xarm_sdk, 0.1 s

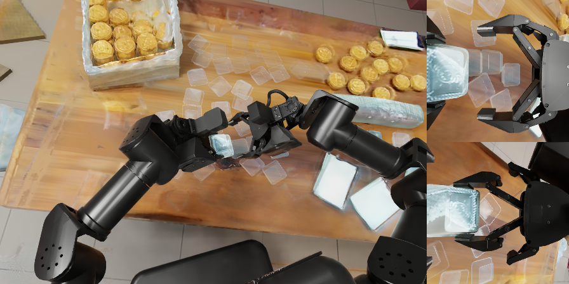R 448 -169 131, 12 70 -71, 98 -17 0, 98. L 457 -125 119, -12 -70 -71, -99 17 0, 66. Camera 204 145 990, 28 -28 -92, -39 -91 16
right.set_servo_cartesian([448.0, -168.9, 131.4, -179.7, -44.9, 79.8])
right.set_gripper_position(796)
left.set_servo_cartesian([457.0, -124.5, 119.4, 179.9, -45.1, -99.8])
left.set_gripper_position(536)

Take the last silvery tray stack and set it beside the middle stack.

right.set_servo_cartesian([449.6, -162.9, 124.6, -179.6, -44.9, 79.5])
right.set_gripper_position(797)
left.set_servo_cartesian([457.0, -124.6, 119.5, 179.9, -45.1, -99.7])
left.set_gripper_position(204)
